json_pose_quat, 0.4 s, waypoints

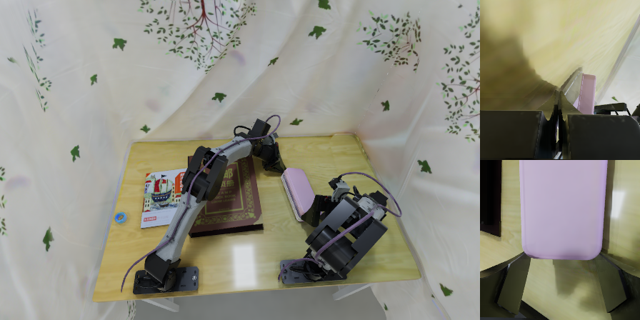R 169 -266 39, 59 49 -64, 16 -85 -50, 81. L 377 -203 14, -7 -76 -64, -4 -64 77, 0. Camera -169 -17 908, 56 -1 -83, -6 -100 -3
{"right": {"position": [0.169, -0.266, 0.039], "rotation": [0.272, -0.906, 0.009, -0.323], "gripper": 0.081}, "left": {"position": [0.377, -0.203, 0.014], "rotation": [0.421, 0.906, -0.032, -0.022], "gripper": 0.000}}

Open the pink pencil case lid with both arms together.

{"right": {"position": [0.178, -0.264, 0.058], "rotation": [0.326, -0.881, 0.030, -0.342], "gripper": 0.080}, "left": {"position": [0.375, -0.200, 0.011], "rotation": [0.414, 0.910, -0.029, -0.028]}}
